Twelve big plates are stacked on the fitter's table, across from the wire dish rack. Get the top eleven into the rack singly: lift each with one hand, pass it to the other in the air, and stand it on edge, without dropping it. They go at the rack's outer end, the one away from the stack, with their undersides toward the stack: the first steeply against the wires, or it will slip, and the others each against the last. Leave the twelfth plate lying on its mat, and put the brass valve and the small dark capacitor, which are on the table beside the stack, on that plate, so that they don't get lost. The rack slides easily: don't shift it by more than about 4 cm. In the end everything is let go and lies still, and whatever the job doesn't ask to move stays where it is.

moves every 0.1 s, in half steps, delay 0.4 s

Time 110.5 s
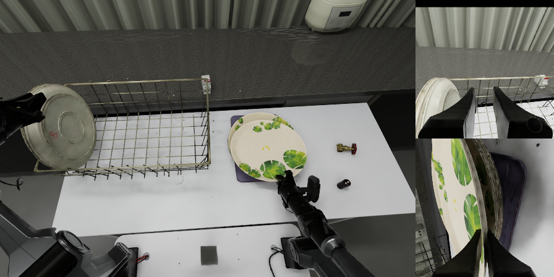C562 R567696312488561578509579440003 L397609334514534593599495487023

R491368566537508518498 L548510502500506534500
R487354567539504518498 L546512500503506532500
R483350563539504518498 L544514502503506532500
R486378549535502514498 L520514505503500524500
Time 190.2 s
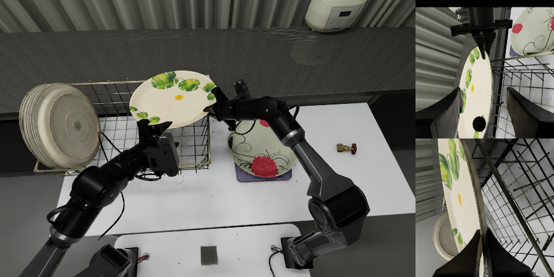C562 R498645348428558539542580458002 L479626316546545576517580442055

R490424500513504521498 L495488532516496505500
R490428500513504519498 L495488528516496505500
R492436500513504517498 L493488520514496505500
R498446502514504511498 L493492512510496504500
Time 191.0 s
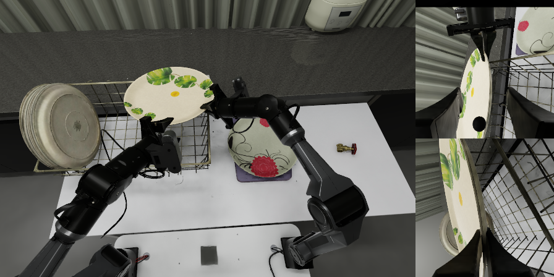C562 R496638348425551541535584460002 L479626320544541580517583448056

R502504502
R502504502
R502504502
R502504502
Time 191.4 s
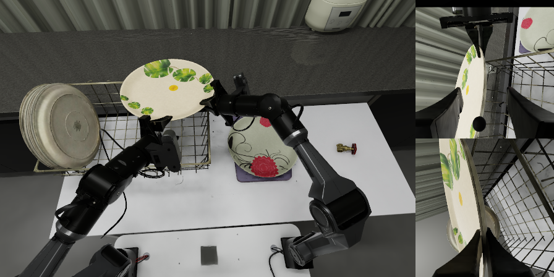C562 R496636348424549542534586462002 L478625320543541580516584449056

R500504502
R500504500
hold
R500504500
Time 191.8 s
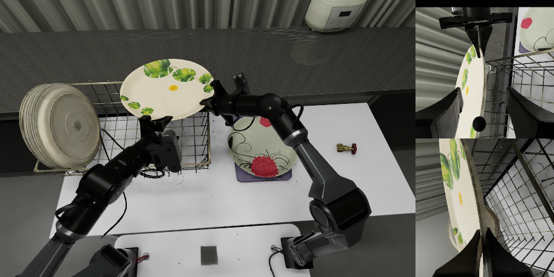C562 R496636348424549542534586462002 L479625320544541580516584449056

L509512524500500500487
L516524551500500500487
L521530561500500500493
L523532565500500500489
L523528563500500498489
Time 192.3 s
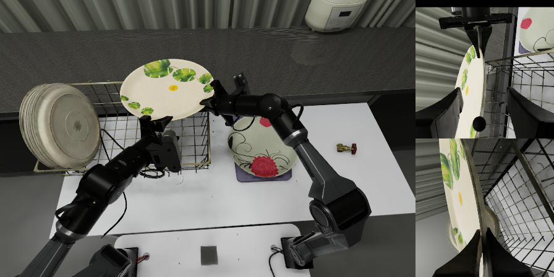C562 R496636348424549542534586462002 L479626321544540580516584449050

L518514549502500498485
L513500533504500498489
L507486514504500496485
L504480506504500496489
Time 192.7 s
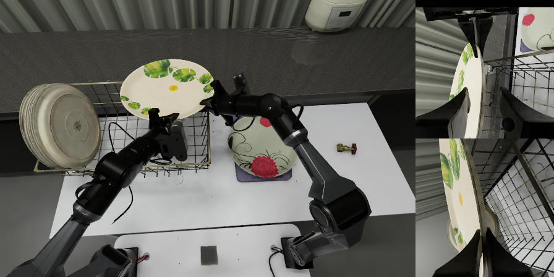C562 R496636348424549542535586462002 L482633331543543580515583447033

L502480500504500496495
L500482498
L500484498
L500484498
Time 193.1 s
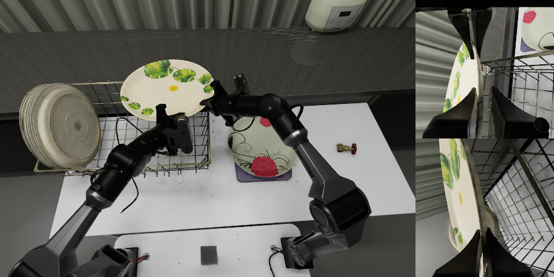C562 R496636348424549542535586462002 L483636336543543580515583447014

L500484498502500498487
L500486498502500498487
L502494498
L502494496
L502496496
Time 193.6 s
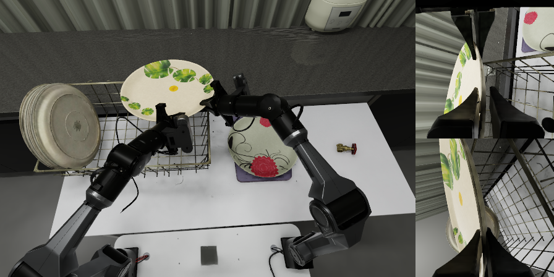C562 R496636348424550542535586462002 L483634336543542580516584448003

R500500502500500500520 L502496498
R500500502500500500520 L502496498
R500502500500500500513 L502494498
R500508496 L500492500
R500508496 L500492500
R500508496 L500492500
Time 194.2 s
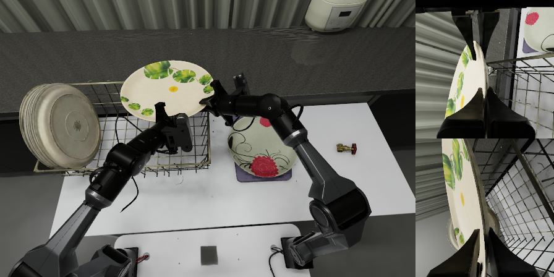C562 R496635349424548543533587463020 L484635336543543579517583446003

R500508496 L500492500
R523494483498498498505 L500492500
R547480470498500498505 L500494500
R541484474 L500494502
R545482470 L478480501499492486498
R552484466 L456466498495486472498
R558522469486502491505 L442456495492480462498
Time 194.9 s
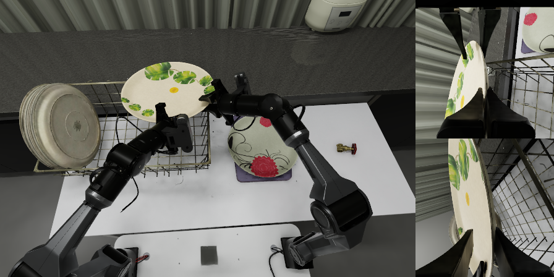C562 R499633347424547544533587463025 L484635336543543579516583446003

R555556473479508485505 L436456493490478459498
R537566484479508487500 L456474494491484470498
R539582490477512483500 L458480494489484469498
R545588490475514481500 L456478496488484465498
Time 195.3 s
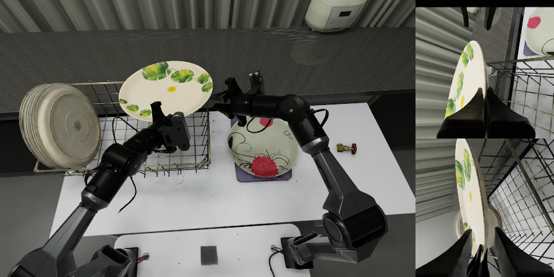C562 R508626342424547546532587464028 L479630335543539581528580447003

R540578492477512485500 L462484496489486469498
R544582492477514483500 L458482496490486465498
R547590488475514481500 L454478494490486463498
R541580490477512483500 L464486494489488467498
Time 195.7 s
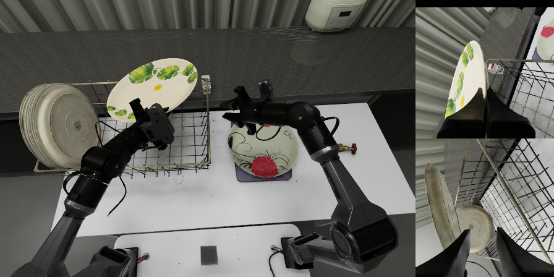C562 R514634339430556545536582454030 L472624334542535584545572448003

R545584490475514483500 L462486494487488467498
R549590488473516481500 L460484494488488463498
R543582490477514483500 L468488495488490465498
R547588488475514481505 L466482494490490463498
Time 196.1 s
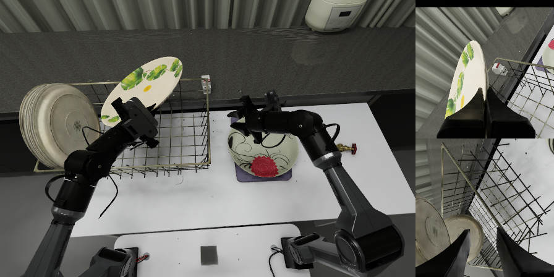C562 R520643336438564545537575445030 L464619334539530587561562451003

R551592486473514479505 L462480494490488459498
R547582488477514481500 L470484495492492464498
R549586486475514481500 L466482494492492460498
R555592483473516479500 L462480494492492456498
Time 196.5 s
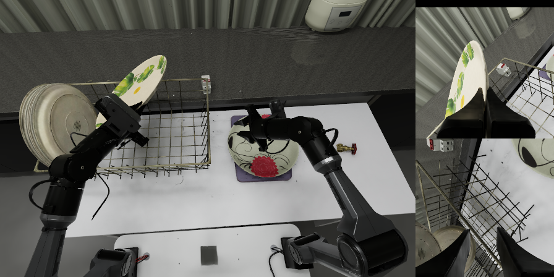C562 R526652334445572543537567436032 L457616333537528589573551454003

R549582486477514481500 L472488495492494462498
R553586482475514481500 L468488497492494462498
R557592481473516479500 L462490498490494457498
R551582484477514481500 L472496501490498459498
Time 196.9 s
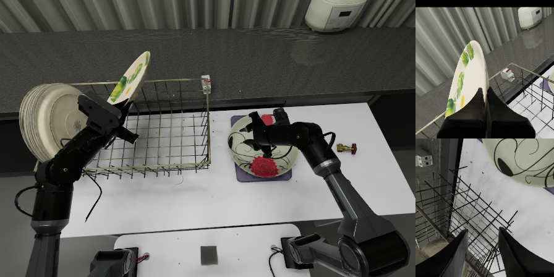C562 R532661332454579540537558428034 L449612332534522591584536460003

R555586481475514479500 L468496503492496458498
R559592479473516477500 L460494502492496454498
R553582480475514479500 L470498503492498458498
R557588477473514477505 L462508506490498455498
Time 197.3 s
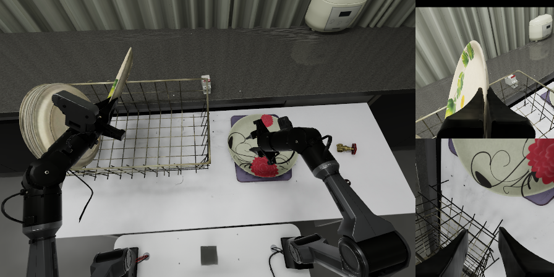C562 R539670329462585536535549420034 L441609331529518594592522467003

R561598473469516475505 L453516510490496451498
R555590475471512477500 L465518510490500455498
R557592473471512477500 L457532516488498453498
R562594469469514475500 L451544518484496451498
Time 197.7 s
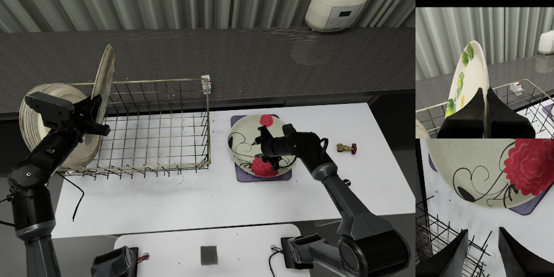C562 R545676327470589533531542415037 L432606331524514596596508475003

R558588469471512477500 L459546518486500453498
R560588467469512477500 L457554518484498453498
R560588465469512477500 L457558516484498455498
R560588463469512477500 L461558514484498455498
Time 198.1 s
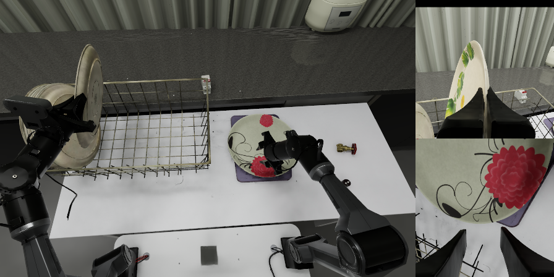C562 R551685325479594528527533410039 L422607331516513598599493485003

R550572464473508479500 L483544511490504461498
R546564466473506481500 L492542510492506466498
R544560466473504481500 L496540510491508468498
R544562464473504481500 L498540510492508466498
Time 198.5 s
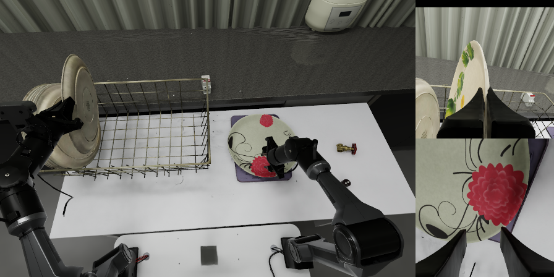C562 R557694323487597522522524405039 L410614333508517598598479496003

R542558462475504483500 L500540510492508466498
R540554462475504483500 L506536508493508468498
R538550464477502483500 L510532506495510470498
R536550464477502483500 L510530506495510472498
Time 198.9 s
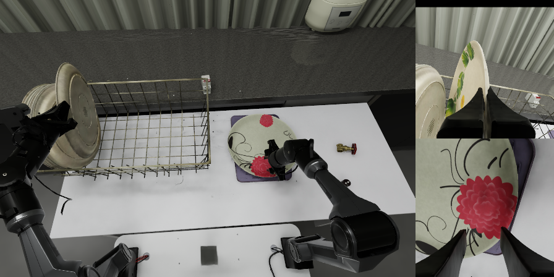C562 R559698322491598518519520404039 L405618333504520598596473502003

R536548464477500485500 L508528506495510474498
R536548462475500485500 L508530508495508474498
R536546464475500485500 L508528506495508474498
R532544463477500485500 L512526507495510476498
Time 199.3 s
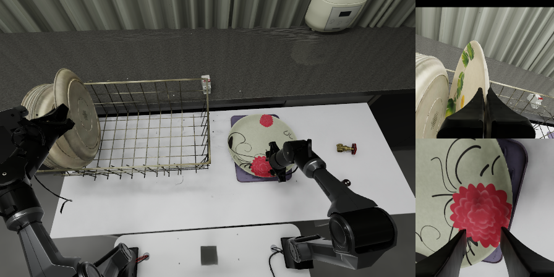C562 R561700321493598517517518403039 L403621334503523597595468505003

R530540463479498485500 L512522507497510478498
R528538463479498487500 L516520507497510480498
R528536463479498487500 L516518505499512482498
R528536465479498487500 L516518505499512482498
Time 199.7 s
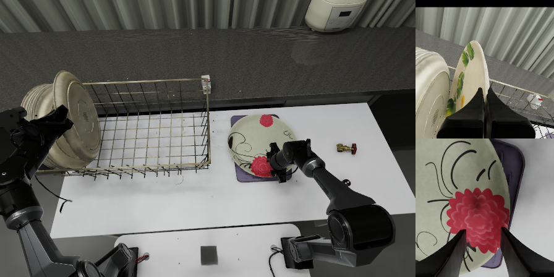C562 R562702321494599515515516402039 L401623334502524597594465506003

R526536465479498487500 L518518505499512482498
R523528469480498489500 L520514505499510484498
R515516477486498491500 L522506503501510486498
R509508484492500496500 L518498501500508490498
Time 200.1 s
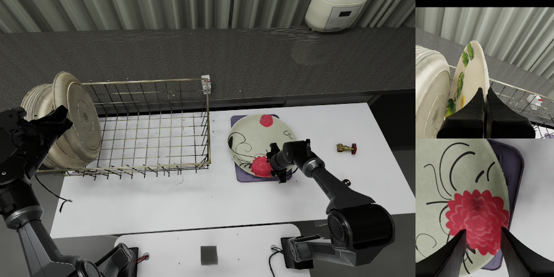C562 R563703320496599514515514402039 L401623334502524597593464507003

R504504492 L514498501500506494498
R500502496 L506498500
hold
hold
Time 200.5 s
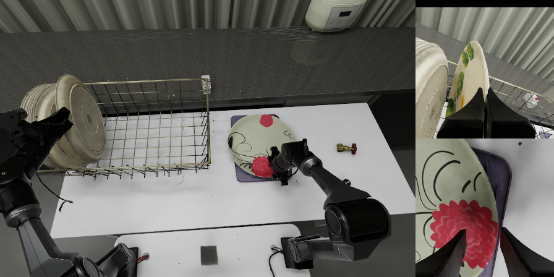C562 R566706317500600508517507402039 L402625334507525597591459504003

hold
hold
hold
hold
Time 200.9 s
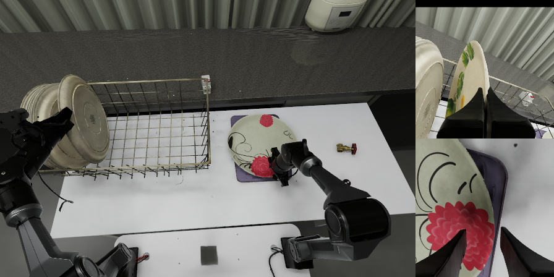C562 R566706317500600507517507402039 L403626334508525596590457503003

hold
hold
hold
hold
hold
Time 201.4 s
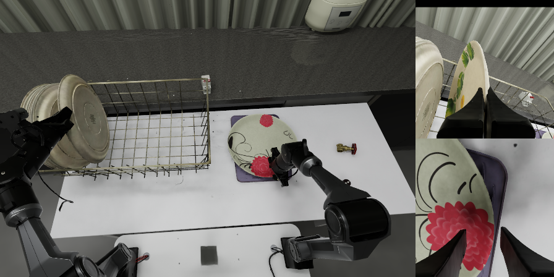C562 R566706317500600507517507402039 L403625334508525596590457503003

R500514494498498500500 L476516499496508504498
R503530488496498500500 L450532500492516508498
R503532488 L448536500490518510498
R500536498 L452536500490524508498
R500538508 L458532502490530504498
R500534510 L478532499494526504498
R500532502502498500500 L494534496498516504498
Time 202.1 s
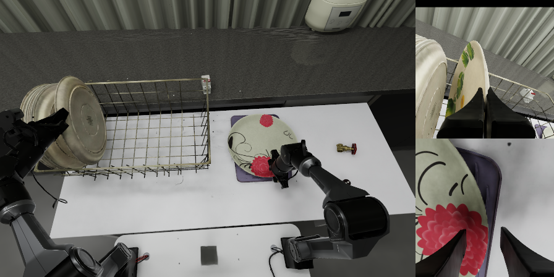C562 R566710314501600503516503401039 L396629335513529595591459500003

R503536476 L496520494500508504514
R508540454 L492508496502504504509
R511540434500500500500 L484508495500502502505
R514538417502500500500 L482510495498500498500
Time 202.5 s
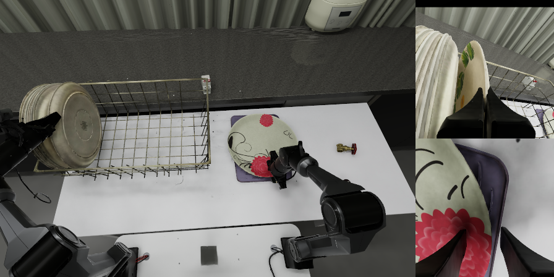C562 R566713317500600507516507402039 L390634336524533591590458492003

R517536403506498500500 L480510495498498498500
R519534391508498500500 L478506495498498498500
R517536399512498503500 L480502495498498500500
R514538409516498503500 L480498493496498502500
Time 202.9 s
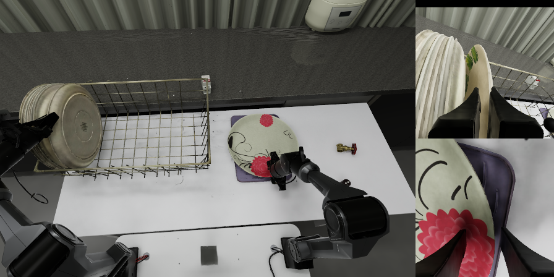C562 R566714317498598520516520403040 L386634335522532592592461492012

R513540427518498503500 L484498493496498500500
R511538438518500503500 L486500493494498500500
R508536452520500503483 L486488493494496502500
R508536460520500503483 L488474493492494504500
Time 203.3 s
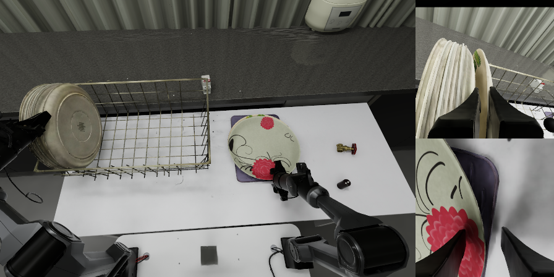C562 R567712312494590543516543411041 L382631335518531593593463494012

R503524470516500503476 L490452492494490504505
R501510482512498503483 L494438492494488500505
R501506488508498500492 L496434494494486498500
R501504488502498500495 L528456495496496510500
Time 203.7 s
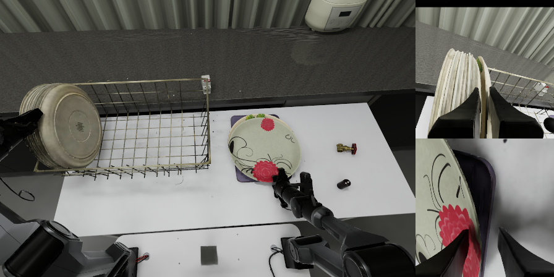C562 R567711311491577563513564424026 L378626335514532594594466497012

R503502486498498498500 L558482499495506522500
R503506486 L554502500495508520500
R503506486496496496492 L560502501497510526507
R503504488496496496492 L564504501499510530507
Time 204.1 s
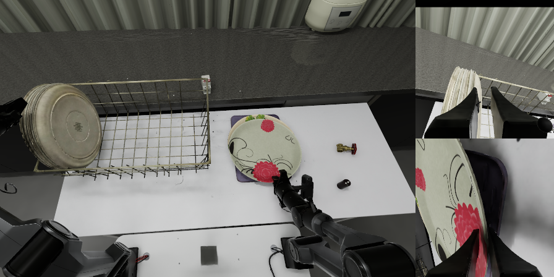C562 R567709312490570571511572431008 L377614334508532594595468503016

R503506488496496496493 L548508500499508524500
R500490490502498496493 L552508500501508528500
R500474492508498498493 L558510501501510530500
R500478492506498498493 L544514502499506526500
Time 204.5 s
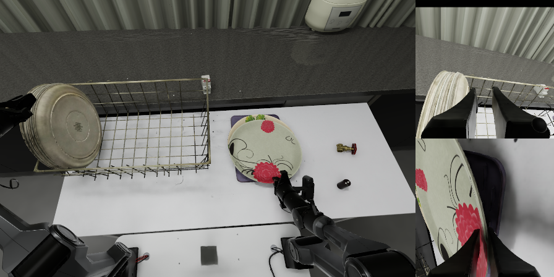C562 R567708311490570571510572431008 L389611335512534593598480495022

R501464512510502502494 L538514500499504524506
R503448530516506505495 L534516502499504522506
R502428548522508509495 L540518502501506524500
R502436548522508509495 L524518503501502520500
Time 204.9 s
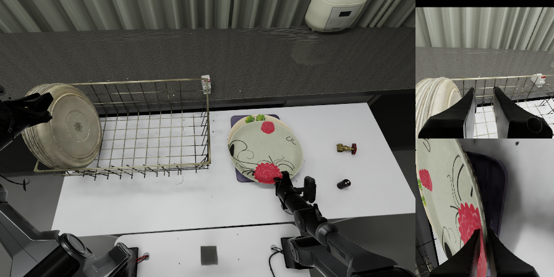C562 R567705310490568572511573433006 L400610334516534593599495485023

R502424552524510511496 L524518501501502520500
R500412554528508511497 L528520501501502522500
R497396558530508511498 L538522502501506524500
R498406554530506511498 L522520503499502520500
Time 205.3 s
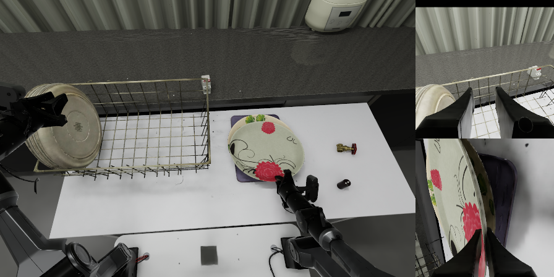C562 R568699312490565575506576435003 L409609334518534592597506479028

R493386562537506512498 L520520503499502520506
R489366568543504514498 L526522503501502522506
R487348573547504514498 L534524502501504526500
R487368563543502512498 L516522503501500520500
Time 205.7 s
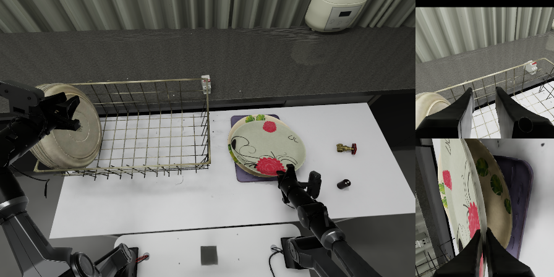C562 R568694314491565575502576435002 L417609333521534592595517472028

R490392552540502510498 L498520506499496512500
R484386549538498510498 L504522506501498514500
R477364555539496512498 L518524505503502520500
R471342561545494514498 L530524503503506526500
